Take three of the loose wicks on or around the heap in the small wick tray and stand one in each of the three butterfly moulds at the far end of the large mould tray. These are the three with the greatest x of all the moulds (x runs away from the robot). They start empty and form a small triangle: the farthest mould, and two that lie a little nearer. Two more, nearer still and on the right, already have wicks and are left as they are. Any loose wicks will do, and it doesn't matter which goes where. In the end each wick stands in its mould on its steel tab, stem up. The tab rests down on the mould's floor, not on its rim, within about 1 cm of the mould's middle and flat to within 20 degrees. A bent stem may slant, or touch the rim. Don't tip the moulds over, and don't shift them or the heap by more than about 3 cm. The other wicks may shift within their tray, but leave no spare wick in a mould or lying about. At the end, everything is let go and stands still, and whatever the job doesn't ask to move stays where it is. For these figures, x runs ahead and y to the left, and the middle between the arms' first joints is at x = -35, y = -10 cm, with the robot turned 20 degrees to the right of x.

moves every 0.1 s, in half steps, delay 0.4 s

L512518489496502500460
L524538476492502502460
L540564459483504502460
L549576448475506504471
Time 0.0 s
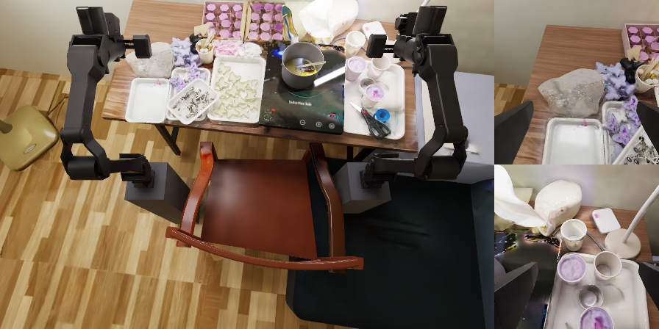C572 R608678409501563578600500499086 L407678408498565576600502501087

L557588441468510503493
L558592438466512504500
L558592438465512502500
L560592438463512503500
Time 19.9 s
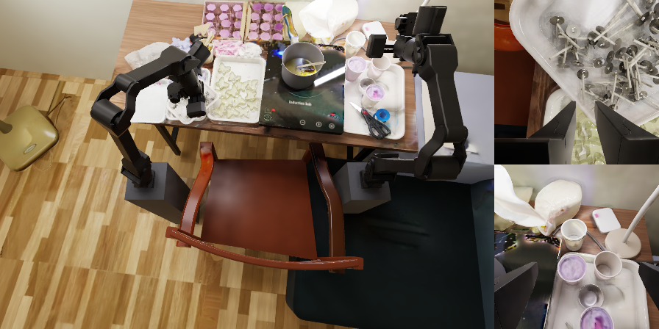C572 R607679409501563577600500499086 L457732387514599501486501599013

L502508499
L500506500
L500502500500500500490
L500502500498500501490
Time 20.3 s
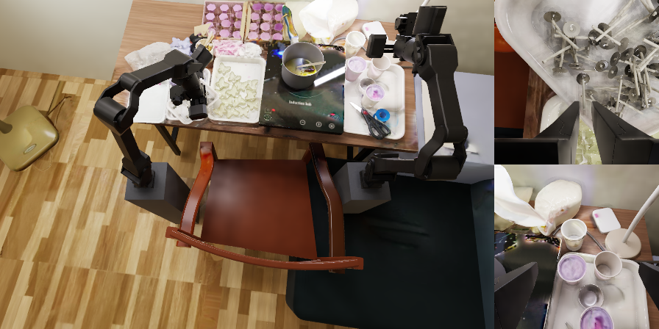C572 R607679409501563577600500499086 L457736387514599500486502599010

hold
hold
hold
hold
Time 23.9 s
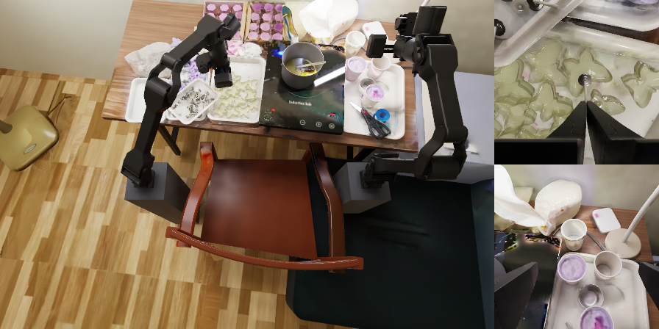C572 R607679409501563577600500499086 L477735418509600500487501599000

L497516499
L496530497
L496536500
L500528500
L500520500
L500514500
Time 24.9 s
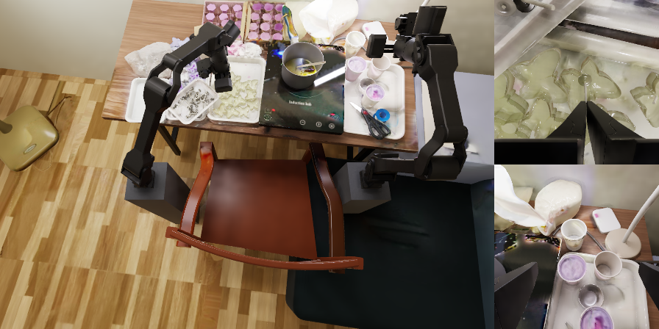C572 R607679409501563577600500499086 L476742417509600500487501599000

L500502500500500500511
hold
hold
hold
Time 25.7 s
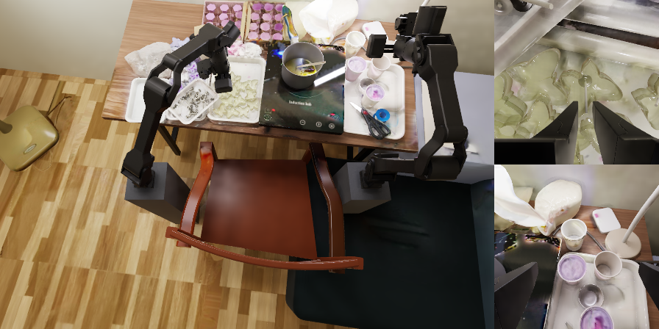C572 R607679409501563577600500499086 L476743417509600500487501599012

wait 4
L497480499
L497458499
L495436494502500499540
L488428486500500500540
L487438484500500500533
L489452488500498500511
L494478492
L499492498
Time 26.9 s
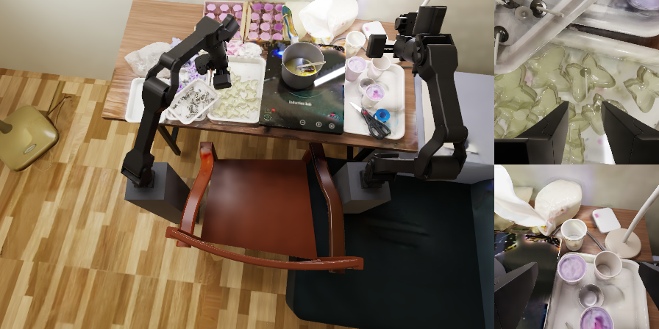C572 R607679409501563577600500499086 L475734417509600500487501599038

hold
hold
hold
hold
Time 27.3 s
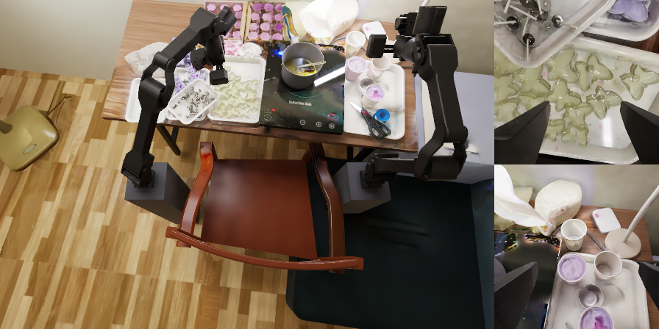C572 R607679409501563577600500499086 L474726414509600500487501599059

hold
hold
hold
hold
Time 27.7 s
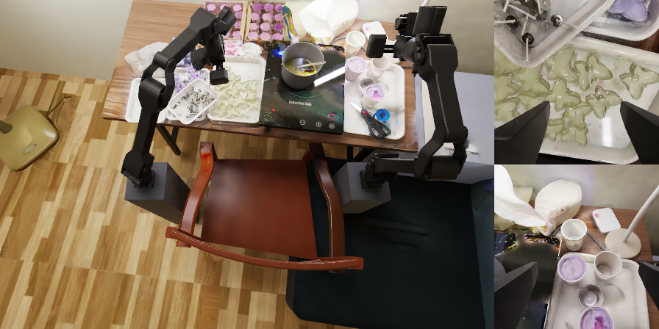C572 R607679409501563577600500499086 L474726415509600500486501599059

hold
hold
hold
hold
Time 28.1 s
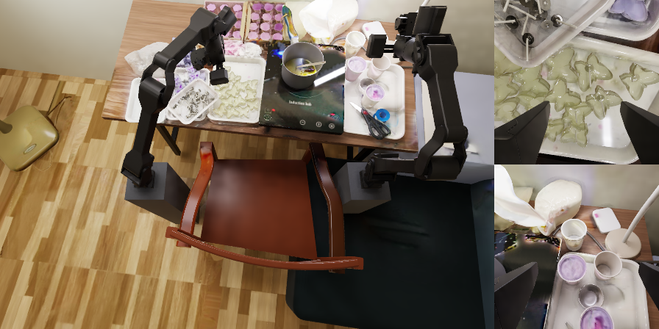C572 R607679409501563577600500499086 L474726415509600500486501599059

hold
hold
hold
hold
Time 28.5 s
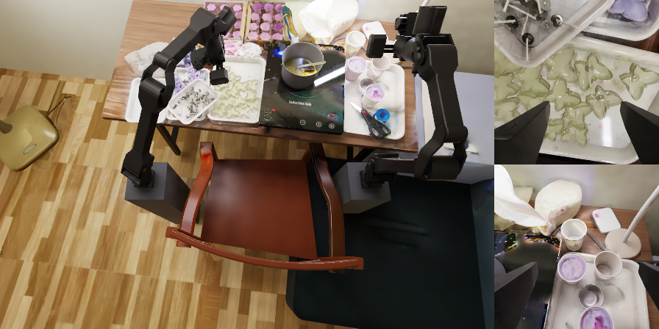C572 R607679409501563577600500499086 L474726415509600500486501599059

done
